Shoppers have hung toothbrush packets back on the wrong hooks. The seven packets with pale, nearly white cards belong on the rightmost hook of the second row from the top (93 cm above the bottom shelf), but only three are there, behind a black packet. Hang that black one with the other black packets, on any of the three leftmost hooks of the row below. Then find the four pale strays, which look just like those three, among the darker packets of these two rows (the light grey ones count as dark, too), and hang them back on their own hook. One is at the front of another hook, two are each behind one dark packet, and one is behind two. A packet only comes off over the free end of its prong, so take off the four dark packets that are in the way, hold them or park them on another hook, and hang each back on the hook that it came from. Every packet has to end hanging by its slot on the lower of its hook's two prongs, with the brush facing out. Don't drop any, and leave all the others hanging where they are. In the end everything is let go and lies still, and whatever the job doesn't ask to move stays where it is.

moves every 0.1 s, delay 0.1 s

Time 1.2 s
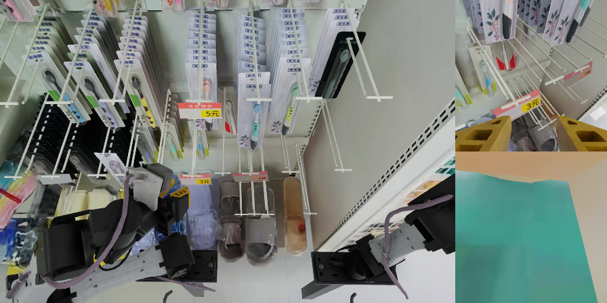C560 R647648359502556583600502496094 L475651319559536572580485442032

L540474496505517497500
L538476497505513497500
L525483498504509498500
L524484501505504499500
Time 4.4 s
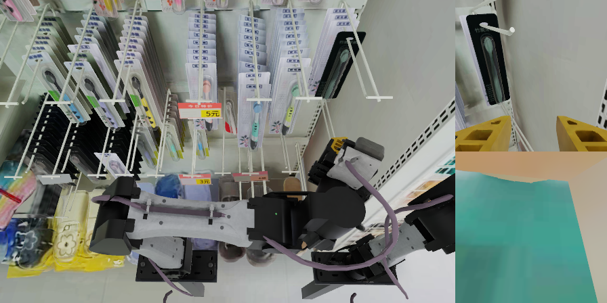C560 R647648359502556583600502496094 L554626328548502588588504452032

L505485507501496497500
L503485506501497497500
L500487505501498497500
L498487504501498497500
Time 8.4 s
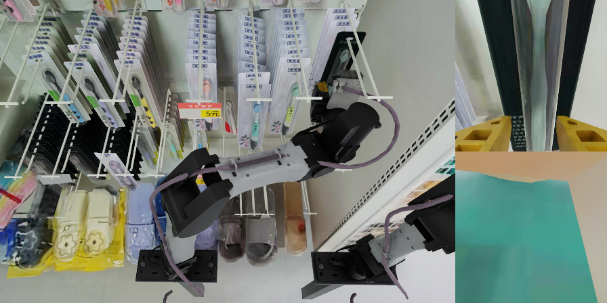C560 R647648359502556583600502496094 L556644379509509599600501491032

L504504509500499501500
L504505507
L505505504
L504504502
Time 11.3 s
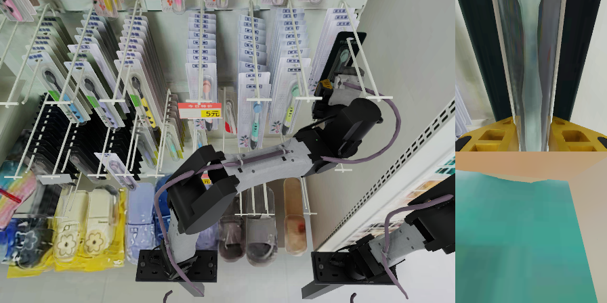C560 R647648359502556583600502496094 L557645380508510599600501492017

L492497464500501500490
L491497464500502501490
L491497465500502501490
L491497465500502500490
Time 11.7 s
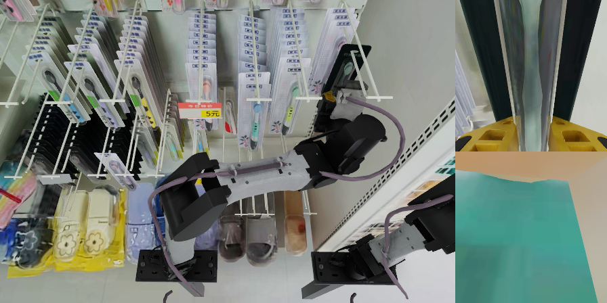C560 R647648359502556583600502496094 L557645370511510599599502488017

L491497466500502500490
L490498466500502500490
L490498467500502500490
L490498467500503500490
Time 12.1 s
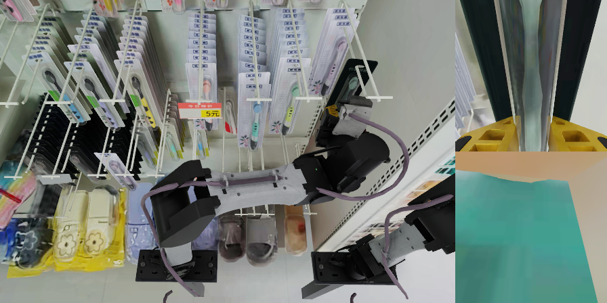C560 R647648359502556583600502496094 L558645358517510598599501483017

L490498467501503500490
L490498468501503500490
L490498469501503501490
L491498472501503500490
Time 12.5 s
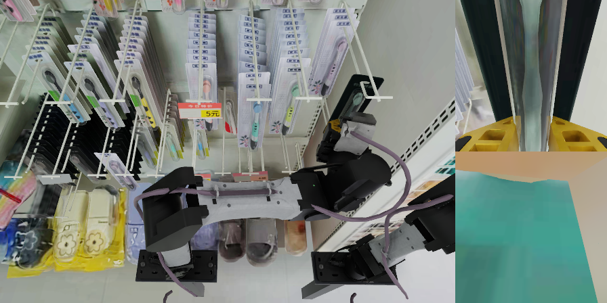C560 R647648359502556583600502496094 L559645349522510597597501477018

L490498474500503500490
L490498475500503501490
L490498475501504501490
L490498473501506500490
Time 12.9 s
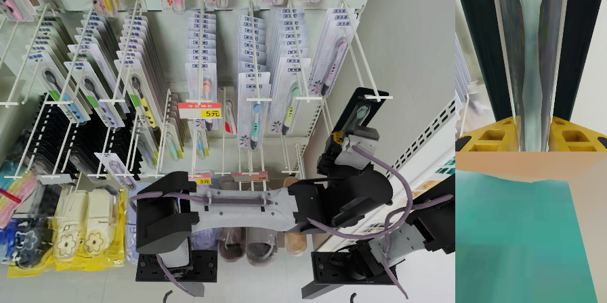C560 R647648359502556583600502496094 L559645342527510596596501472018

L490498472500508501490
L483497467500512501490
L475496463499517501490
L477497471499515501490
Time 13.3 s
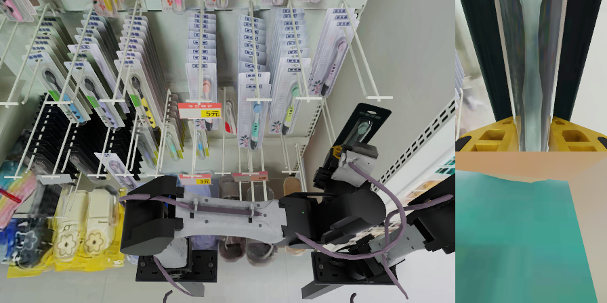C560 R647648359502556583600502496094 L556645333538511592592501462018

L473497475499515502490
L469502476500516504490
L467504475500517504490
L464501476500519502490
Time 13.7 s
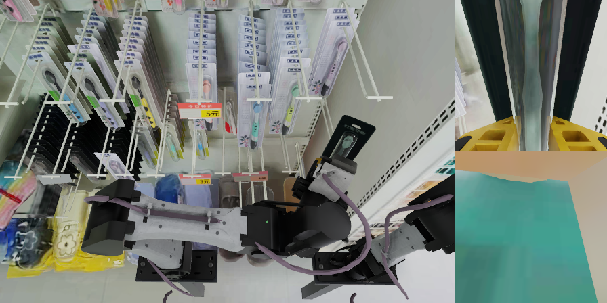C560 R647648359502556583600502496094 L546644325551513585585500448018

L463503476500520503490
L467505478500519503490
L467504479500520503490
L465507480501521504490
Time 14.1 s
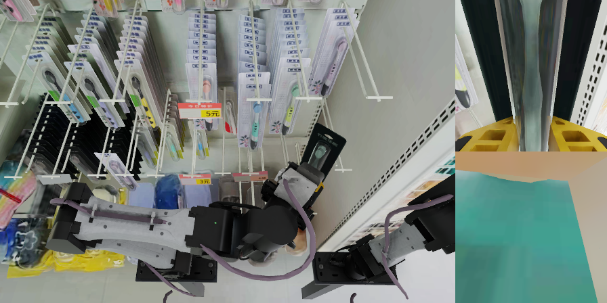C560 R647648359502556583600502496094 L532643319568515572573500432018

L470507482501519503490
L469505485501518501490
L467509487502517503490
L463510489502517503490
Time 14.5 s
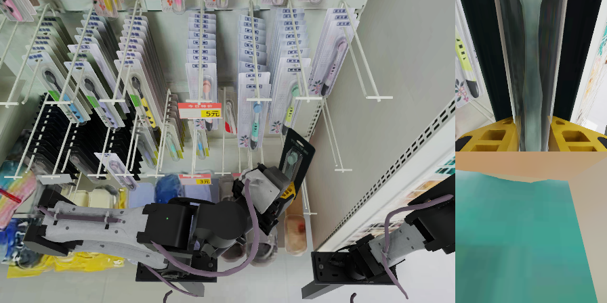C560 R647648359502556583600502496094 L522642315578515561562499422018

L475507492502512501490
L475506495502508501490
L472511498502505504490
L462507503502502502490
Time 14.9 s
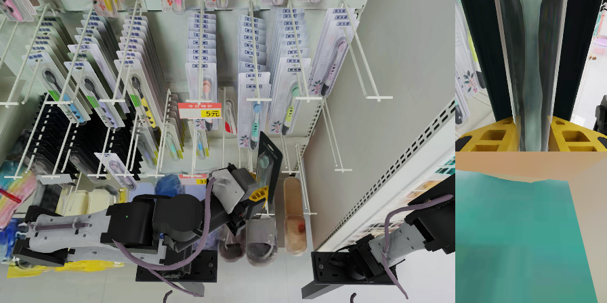C560 R647648359502556583600502496094 L510643315582515555556499417018

L471500502
L470497496502502499490
L467497490502503499490
L459495492502500498490
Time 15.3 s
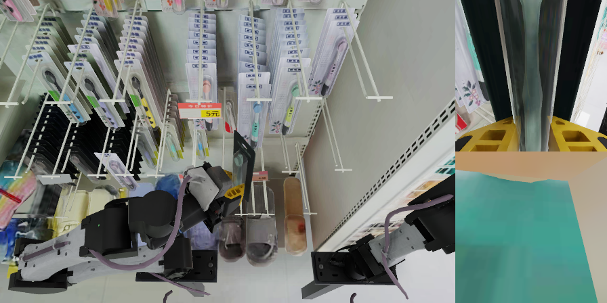C560 R647648359502556583600502496094 L499645316580517557558500419018

L470493494502500497490
L470494497502494498490
L465498501502486500490
L462498502502480500490
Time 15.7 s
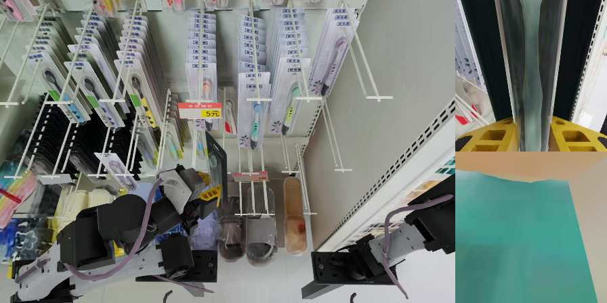C560 R647648359502556583600502496094 L487644317572517567568499427018

L468496498502482500490
L474498498502483501490
L478499498502483501490
L478499498502481501490
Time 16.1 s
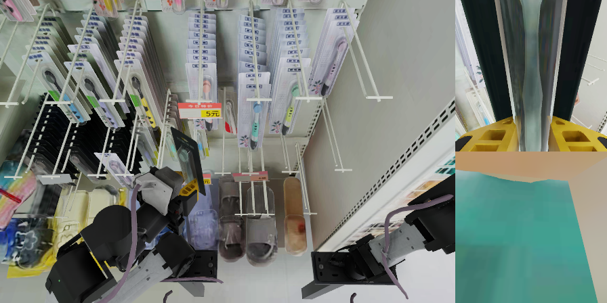C560 R647648359502556583600502496094 L475643319548518586587499451018

L479500498502481501490
L480499498502481501490
L481500498502481501490
L481500498502481501490
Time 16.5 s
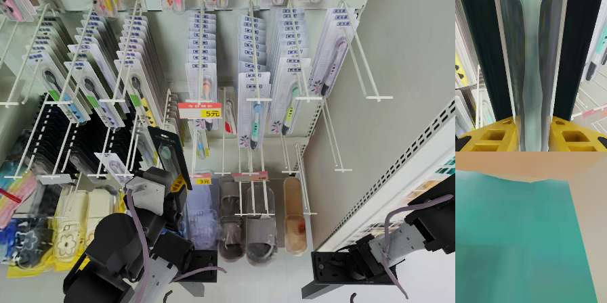C560 R647648359502556583600502496094 L469643320526518595596498473018

L481501498502481502490
L481500497502480502490
L481501496502479502490
L482501495502480502490
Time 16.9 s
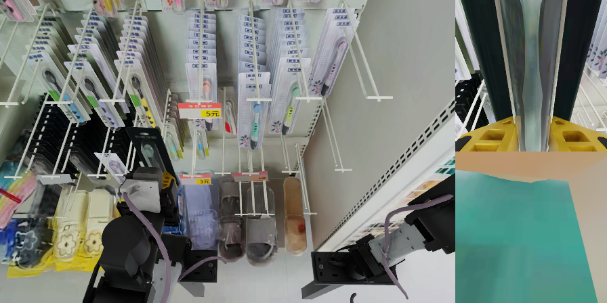C560 R647648359502556583600502496094 L461643321499518598600498502018

L483501495502481502490
L483501495502481502490
L482501495501480503490
L482501495501480503490
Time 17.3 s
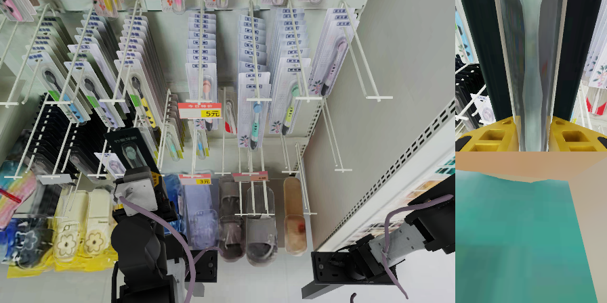C560 R647648359502556583600502496094 L454643320472518594596498529018

L482501496501480503490
L482503497501480503490
L481506499500480503490
L477511501499481503490
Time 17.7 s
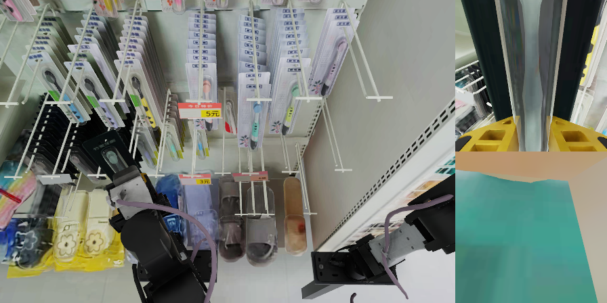C560 R647648359502556583600502496094 L446642318445515582583498556018

L475513502499482503490
L470517502499483502490
L467520501499483502490
L477518502498491502490
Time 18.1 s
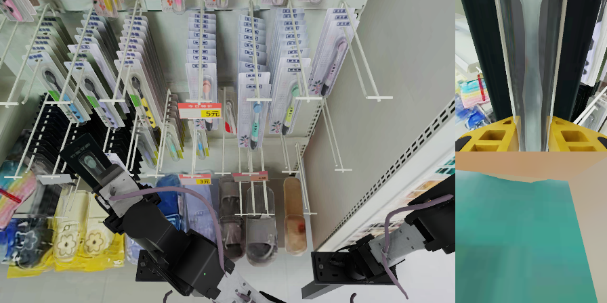C560 R647648359502556583600502496094 L432645316421514560561499580018

L479521507498498502490
L478523513499504503490
L469530510498501501490
L478525506
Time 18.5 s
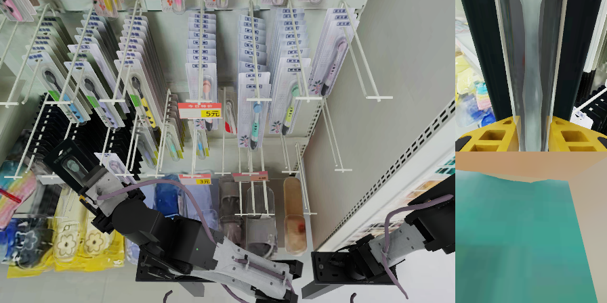C560 R647648359502556583600502496094 L425649318420510560560501580018

L475526503
L470526502498501500490
L465532502498503500490
L477530506498506498490
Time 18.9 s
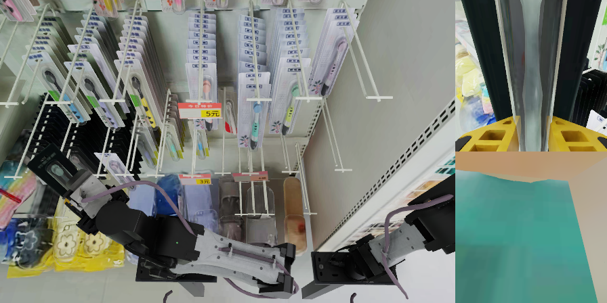C560 R647648359502556583600502496094 L414654317418509556557502582018

L480530507498508498490
L477529505498509499490
L473534502498508498490
L474541502497510496490
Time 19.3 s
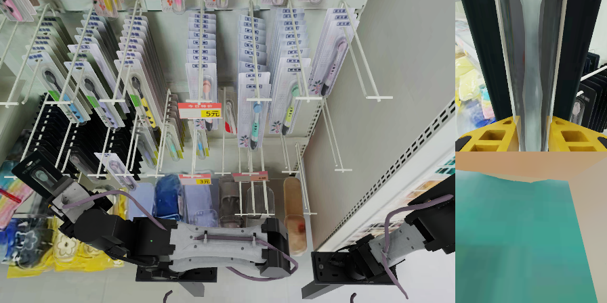C560 R647648359502556583600502496094 L403661317420509560560502580018

L477541503498512497490
L483536504498511497490
L487539504498512496490
L486538504498513498490
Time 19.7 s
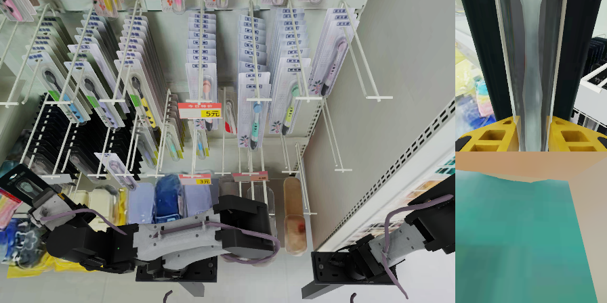C560 R647648359502556583600502496094 L393671316426512566567501574018

L491532503498511498490
L493537504499512497490
L492535505499513500490
L496532504499510498490
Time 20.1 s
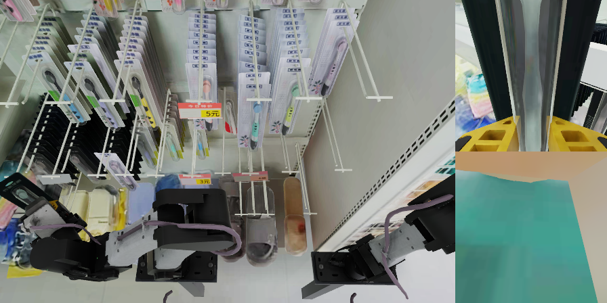C560 R647648359502556583600502496094 L386681316433513573574500568018

L496532505500511498490
L491527505500512502490
L492527504500510499490
L491525505500511501490
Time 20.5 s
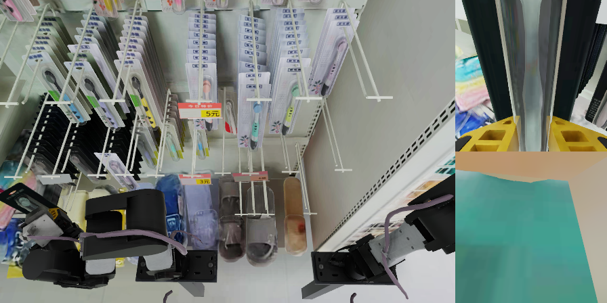C560 R647648359502556583600502496094 L382693317441516579579494561018

L489521506500511505490
L489525506500510503490
L496518506500508501490
L497511508500507503490
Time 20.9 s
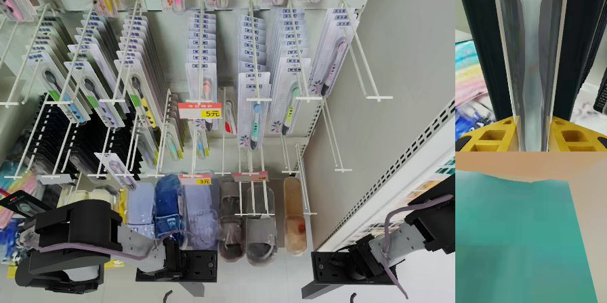C560 R647648359502556583600502496094 L378702317447515583584494555018

L497508509500507504490
L497511509500507502490
L499509510500506501490
L500506510500506503490
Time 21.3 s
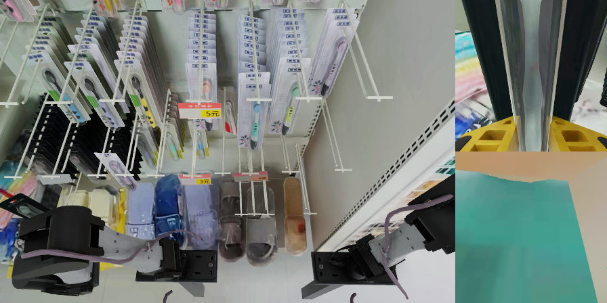C560 R647648359502556583600502496094 L375705318449514585585495552018

L501505510500506503490
L501506509500505502490
L501505509500505502490
L501505509500505501490
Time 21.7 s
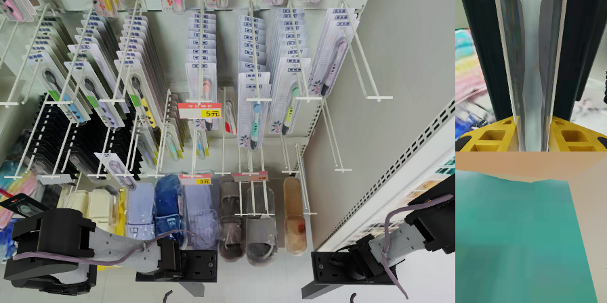C560 R647648359502556583600502496094 L373708319452513586587496549018

L502503508500504501490
L504501507500504502490
L505500506500503502490
L505499506500503501490
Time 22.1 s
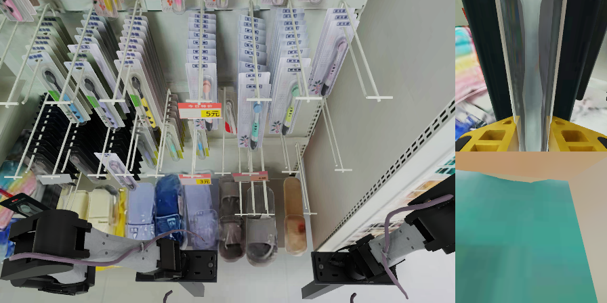C560 R647648359502556583600502496094 L373708319452513587587497549018

L505499506500503501490
L505499506500503500490
L504499504
L503500502
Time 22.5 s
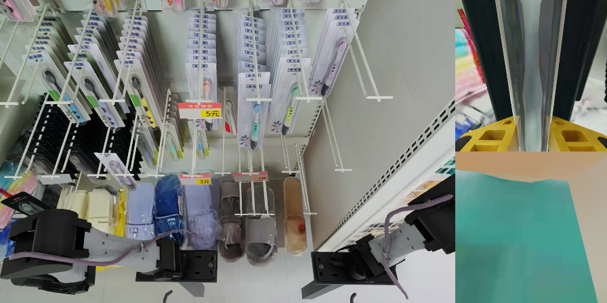C560 R647648359502556583600502496094 L373708321454513588588496547018

L502499501
L502499501
hold
L498502510500503501490
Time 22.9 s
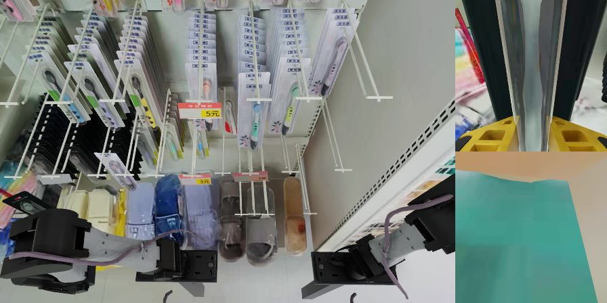C560 R647648359502556583600502496094 L374709321455513588589497546018

L495505517500506502490
L494506517500505502490
L495506514500504501490
L496503513500503501490
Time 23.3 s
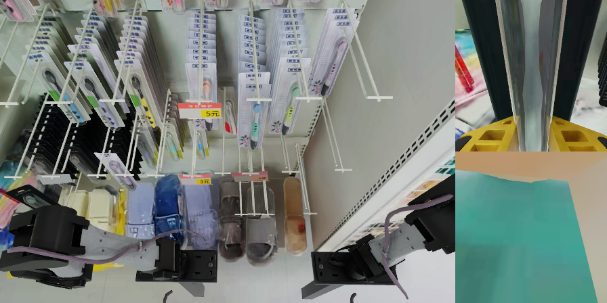C560 R647648359502556583600502496094 L373709327461512591592499539018

L496502511
L496501509500502500490
L494501506499501500490
L493500506
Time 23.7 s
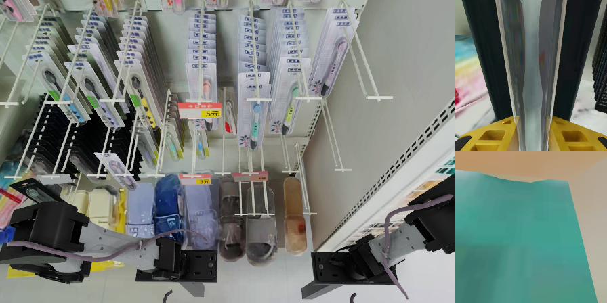C560 R647648359502556583600502496094 L373709330464512593593499536018

L494498506499500502490
L493496506499500503490
L492495505499499503490
L492496503499499503490
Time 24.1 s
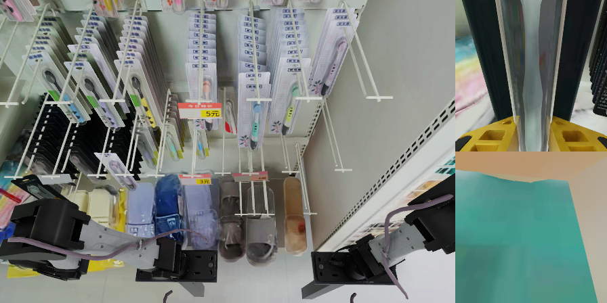C560 R647648359502556583600502496094 L373709333467512594594500533018

L492496500500498502490
L492496499500498502490
L493497498500498502490
L493497498500497502490
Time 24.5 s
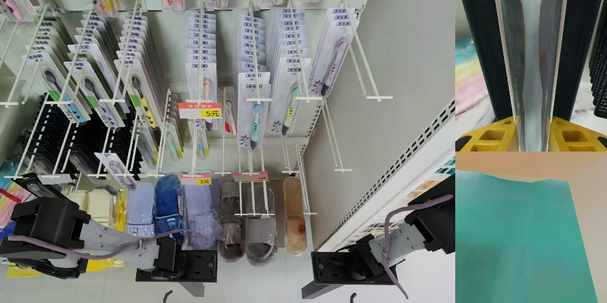C560 R647648359502556583600502496094 L373708333467512594594501533018

L493497498
L494499499
L496500499
L498501499
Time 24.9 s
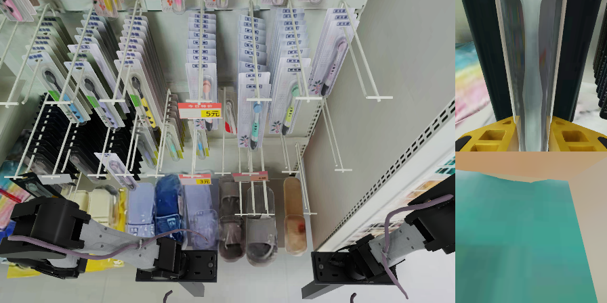C560 R647648359502556583600502496094 L371708333465511593594503535018

hold
hold
hold
hold
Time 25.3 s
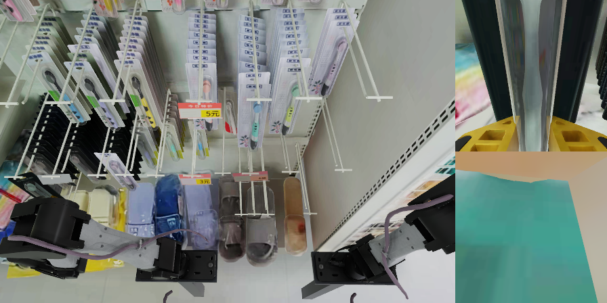C560 R647648359502556583600502496094 L371708333465511593594503535018

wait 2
L502501502500501499490
L503501505499502500490
L504500508500503499490
L505500509500503498490
L505499509501503498490
L504499509501503497490
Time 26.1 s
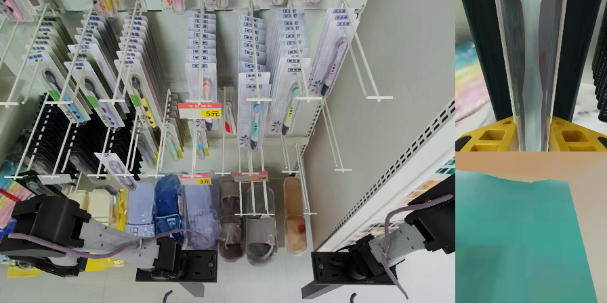C560 R647648359502556583600502496094 L372708335467512594594502533018

L505499510501503497490
L505499510501503497490
L503500507
L502500503
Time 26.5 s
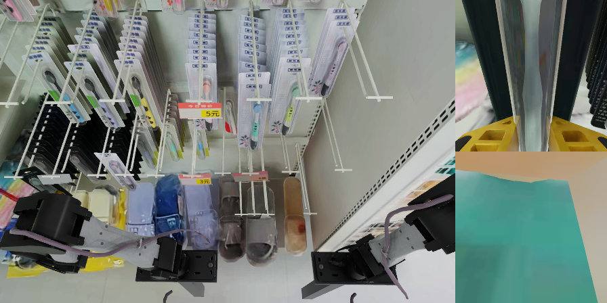C560 R647648359502556583600502496094 L374708338470512595595498531018

hold
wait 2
L500500505500500500490
L500501508500499500490
L499501510500498500490
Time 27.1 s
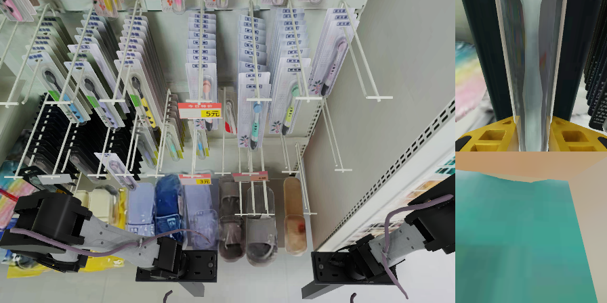C560 R647648359502556583600502496094 L374708340470511595595499530018

L498502509499497500490
L498502508499496499490
L498502506499496500490
L498502503500497499490
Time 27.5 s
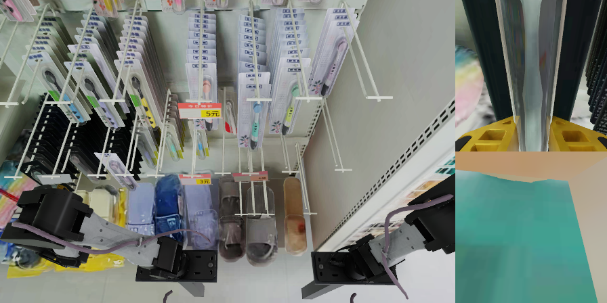C560 R647648359502556583600502496094 L373708342468512594595500532018

L500502501
L501502500
L501502500
L502502500
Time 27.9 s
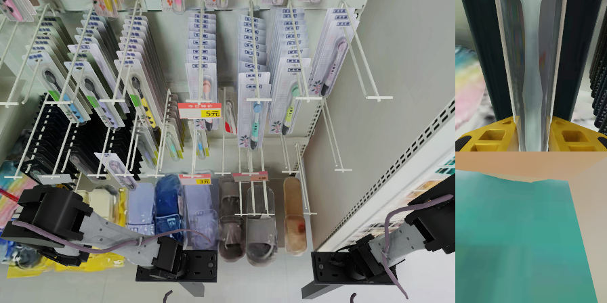C560 R647648359502556583600502496094 L373708342467512594594499534018

L502502500
L502502500
L502502500
L502502500
L502502500
hold
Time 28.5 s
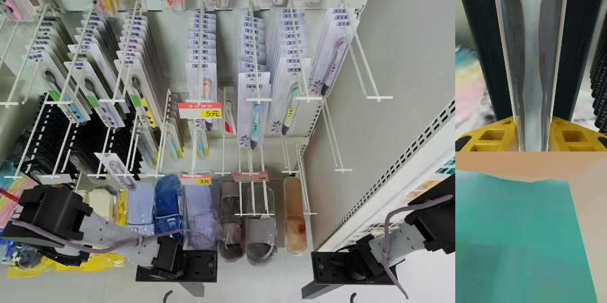C560 R647648359502556583600502496094 L373708342467512593594499534018

hold
hold
L500500500500500501514
L500500500500500501514
L500500500500500500512
